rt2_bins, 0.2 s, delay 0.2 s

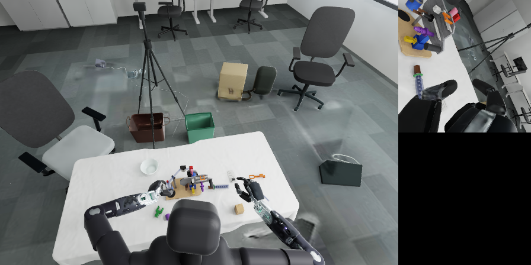R 363 -249 239, 74 60 -30, 54 -28 79, 24, tips 17 18 127, 21 72 146, 6 38 86, -11 34 83, -29 33 81. L 409 126 103, 29 -41 -86, 81 59 -1, 40, tips -35 4 128, -35 74 145, -11 34 84, 6 36 82, 22 39 80. Camera -67 -34 1186, 63 -3 -78, -5 -100 0

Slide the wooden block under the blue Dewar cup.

0 128 128 128 128 128 128 179 128 128 128 128 128 128 128 128 128 128 128 128 128 128 128 128 128 130 128 128 128 255 128 128 128 128 128 128 128 128 128 128 128 128 128 128 128
